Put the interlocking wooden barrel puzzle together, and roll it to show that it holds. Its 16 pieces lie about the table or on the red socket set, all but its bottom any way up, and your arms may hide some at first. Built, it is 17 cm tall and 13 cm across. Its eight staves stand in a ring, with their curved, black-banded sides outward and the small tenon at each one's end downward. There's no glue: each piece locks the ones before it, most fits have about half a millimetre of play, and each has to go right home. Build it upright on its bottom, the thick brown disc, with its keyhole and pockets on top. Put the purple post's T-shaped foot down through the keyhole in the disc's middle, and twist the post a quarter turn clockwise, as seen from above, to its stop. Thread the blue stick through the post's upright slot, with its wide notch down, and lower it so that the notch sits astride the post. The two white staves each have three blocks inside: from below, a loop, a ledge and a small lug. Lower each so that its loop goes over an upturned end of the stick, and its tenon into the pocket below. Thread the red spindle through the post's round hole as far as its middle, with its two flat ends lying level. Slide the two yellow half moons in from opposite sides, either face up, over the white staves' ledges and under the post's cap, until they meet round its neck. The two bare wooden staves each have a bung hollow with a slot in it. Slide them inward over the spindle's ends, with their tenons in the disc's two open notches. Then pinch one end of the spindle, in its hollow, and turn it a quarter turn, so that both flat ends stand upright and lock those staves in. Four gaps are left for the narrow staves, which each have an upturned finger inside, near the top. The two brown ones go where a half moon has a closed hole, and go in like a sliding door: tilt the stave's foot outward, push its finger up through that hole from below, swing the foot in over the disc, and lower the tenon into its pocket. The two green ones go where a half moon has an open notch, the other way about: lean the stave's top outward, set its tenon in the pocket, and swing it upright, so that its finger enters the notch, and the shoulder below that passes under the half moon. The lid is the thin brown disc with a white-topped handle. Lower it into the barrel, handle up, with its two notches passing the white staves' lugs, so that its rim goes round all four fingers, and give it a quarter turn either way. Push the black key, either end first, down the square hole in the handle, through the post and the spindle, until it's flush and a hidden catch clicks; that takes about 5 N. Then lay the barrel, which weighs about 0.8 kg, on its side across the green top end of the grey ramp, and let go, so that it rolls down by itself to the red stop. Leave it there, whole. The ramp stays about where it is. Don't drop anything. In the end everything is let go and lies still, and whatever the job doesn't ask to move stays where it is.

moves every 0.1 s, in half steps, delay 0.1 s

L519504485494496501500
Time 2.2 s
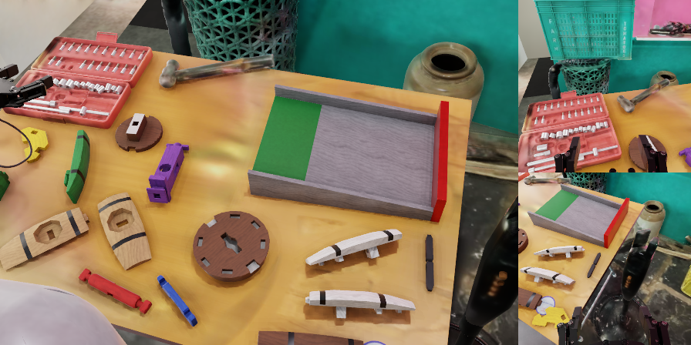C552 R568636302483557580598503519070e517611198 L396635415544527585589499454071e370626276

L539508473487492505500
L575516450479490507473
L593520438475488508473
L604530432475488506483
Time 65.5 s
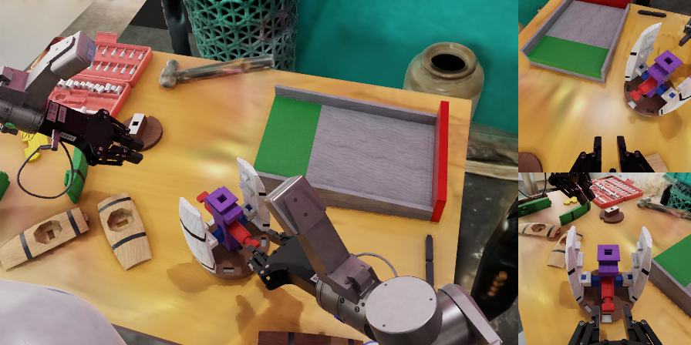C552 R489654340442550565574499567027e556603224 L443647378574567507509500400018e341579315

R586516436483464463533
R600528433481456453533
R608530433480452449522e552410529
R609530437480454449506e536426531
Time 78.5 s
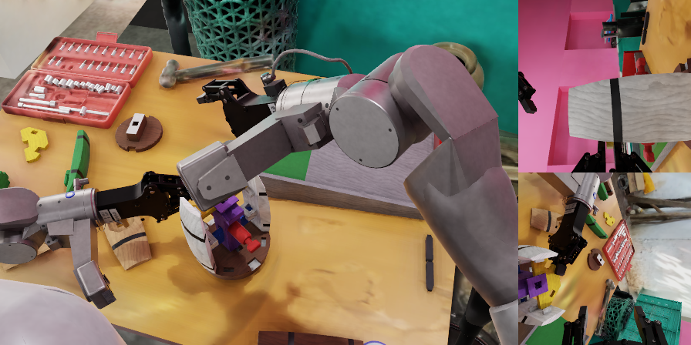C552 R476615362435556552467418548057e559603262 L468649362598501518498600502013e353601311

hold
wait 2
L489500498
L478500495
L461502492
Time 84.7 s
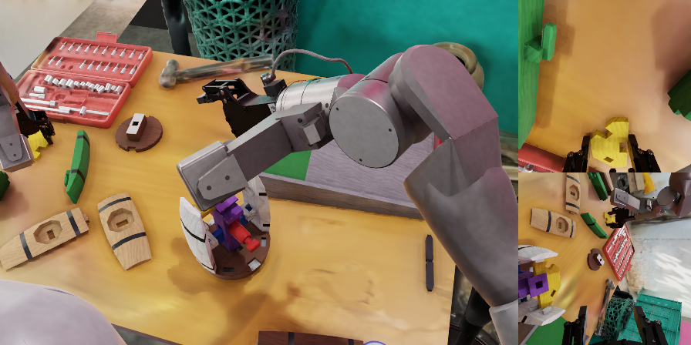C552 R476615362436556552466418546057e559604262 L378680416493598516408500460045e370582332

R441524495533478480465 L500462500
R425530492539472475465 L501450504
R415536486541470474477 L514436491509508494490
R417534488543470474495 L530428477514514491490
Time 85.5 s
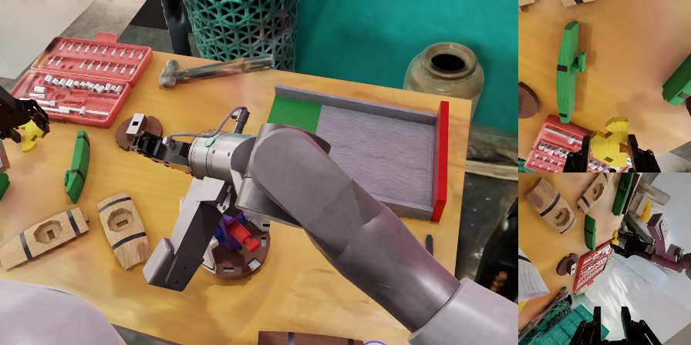C552 R452625361434548559434426486024e551610267 L387663407507595532404515476045e344575319

R434532490532478478500 L584460399537544473490
R454522494523484485500 L586462397537542473490
R466514495516488490500 L586462397535542474490
R484508500509494494500 L583464395535542474490
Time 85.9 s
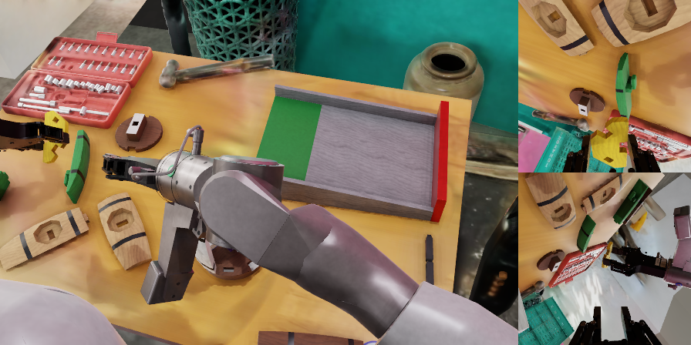C552 R442630360433544560429440463024e547611270 L405653391537577551407535514045e329570302

R494504499 L584464397535542474490
L573472406530538477490
L564474418526532478490
L544482441519522483490
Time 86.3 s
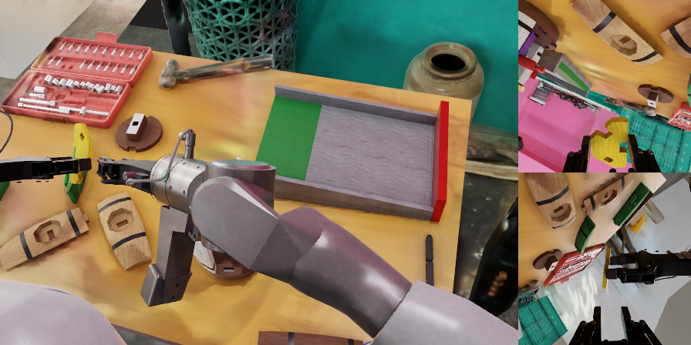C552 R440631360432543559428442461024e547611271 L422644372565553554424542550045e324567293

L531490456514516489490
L514494479507508496490
L504502491
hold
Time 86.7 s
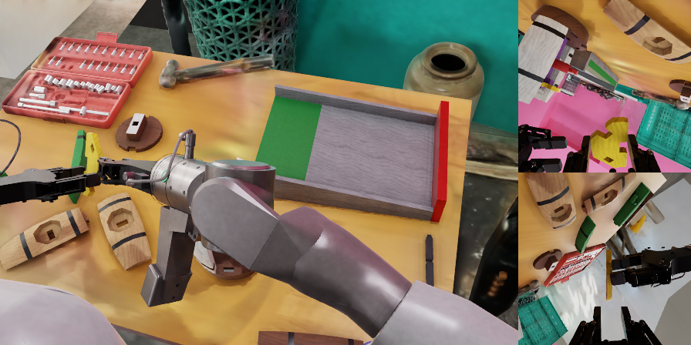C552 R440631360432544559428443461024e546612271 L427642365574544551433542561045e324567292

hold
hold
R479512517
R460524533
R460522531
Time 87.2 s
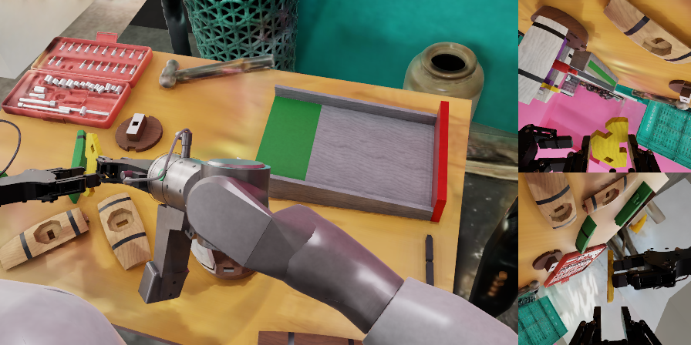C552 R437634364433544560428443461024e544612273 L427642365573545551432542561045e324567292

R469518525
R480512519
R484508512
R490506508
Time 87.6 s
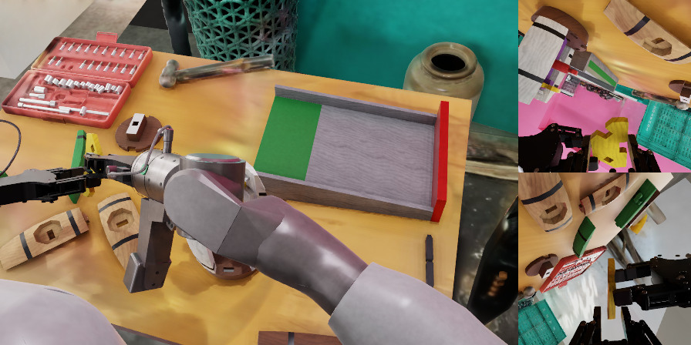C552 R432636368432544560428443461024e538614277 L427642365573545551432542561045e324567292

R491504506
R497502503500498500476
R498500500500498500476
R500500500500500500488
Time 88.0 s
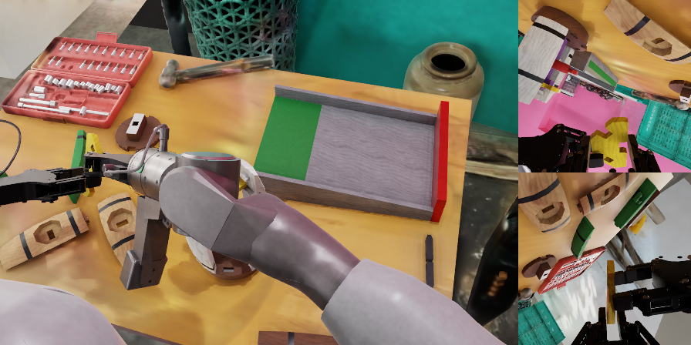C552 R431637369432543559429442460010e537614278 L428642365573545551432542561045e324567292

R500500500500500500493
R500500500498500500493
R500500500498500500493
hold
hold
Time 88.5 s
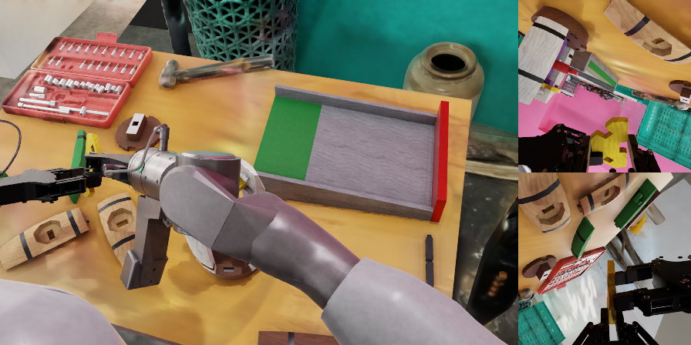C552 R431637369432544559429442460008e537614278 L428642365573545551432542561045e324567292

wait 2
L498500500500500500515
L498500500500500500515
L500500500500500500513
hold
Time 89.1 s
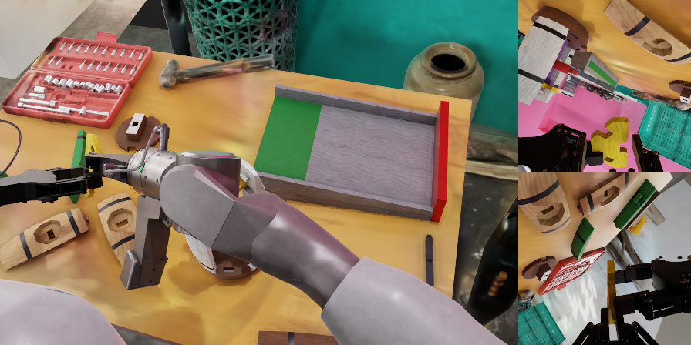C552 R431637369432544559429442460008e537614278 L428642365574545551432542561057e324567292

hold
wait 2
L491494496
L483490489
L471484482
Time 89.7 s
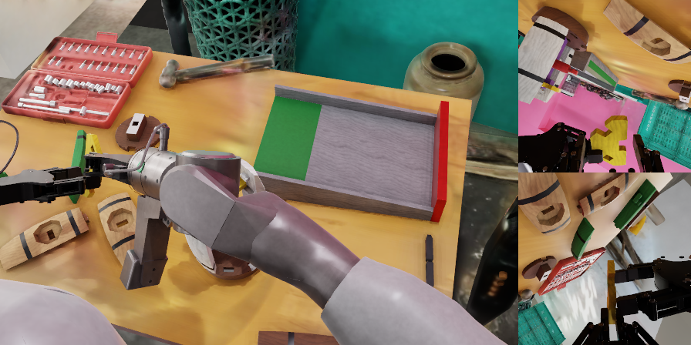C552 R431637369432544559429442460008e537614278 L426642364573545551432542561059e323566291

L466480475
R521490485499502504493 L469484470490496492500
R544480470496504511493 L477490468480492486500
R576468446494506520493 L498510472464486475500
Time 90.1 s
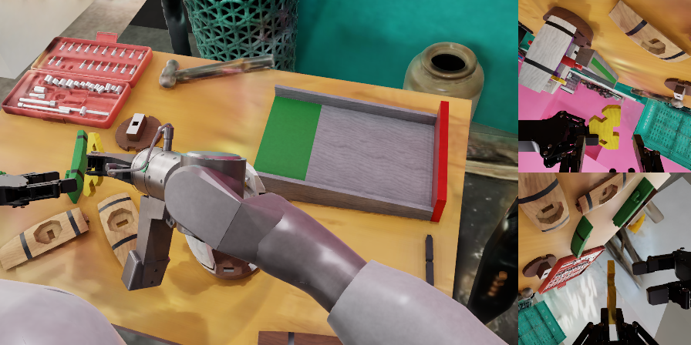C552 R433635367431542559430440461008e540613275 L421638359574544550433548557059e321562285

R597460431491508525493 L519526475449480464500
R612464424490512527493 L529534475446478461500
R614468423490512529493 L529534475446478461500
R616488425485512534493 L529534473444480461500
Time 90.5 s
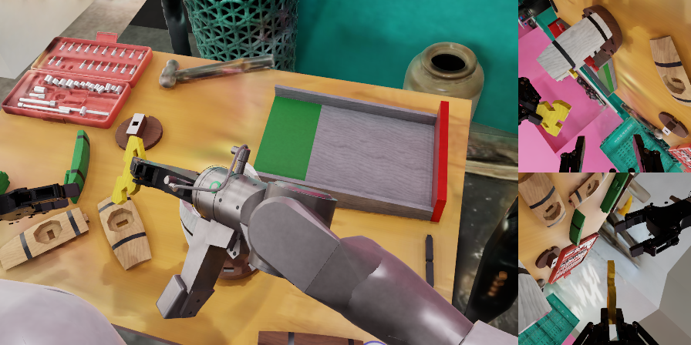C552 R453626354428531562441425470008e556607256 L424641355578541547444579524059e322564287

R622500430484514536493 L529534473444480461500
R623530436481518541493 L529534475446480461500
R620552442478518548493e526432423 L529534473446480461500
R601596467476518548493e489504449 L529534475445480463500
